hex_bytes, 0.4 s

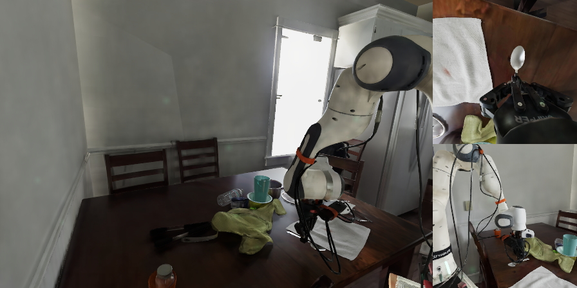R 364 536 737, 0 100 0, -78 0 -62, 9. Camera 586, 1 21 98, 100 -3 0

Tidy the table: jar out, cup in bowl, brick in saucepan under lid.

7F87777FC800800800FF7
